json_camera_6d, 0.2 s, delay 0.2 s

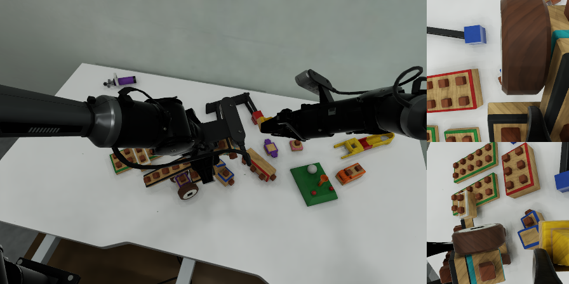R 124 -29 564, -68 8 72, 73 14 67, 31. L -10 21 558, 23 20 95, 29 92 -27, 31. Camera 643, 0 -57 -82
{"right": {"position": [0.124, -0.029, 0.564], "rotation": [0.047, -0.988, 0.150, 0.727, 0.137, 0.672], "gripper": 0.031}, "left": {"position": [-0.010, 0.021, 0.558], "rotation": [0.929, -0.334, -0.156, 0.286, 0.920, -0.266], "gripper": 0.031}}

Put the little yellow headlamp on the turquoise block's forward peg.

{"right": {"position": [0.105, -0.015, 0.536], "rotation": [0.011, -0.995, 0.099, 0.607, 0.085, 0.790], "gripper": 0.000}, "left": {"position": [-0.010, 0.021, 0.558], "rotation": [0.929, -0.334, -0.157, 0.286, 0.920, -0.266], "gripper": 0.000}}
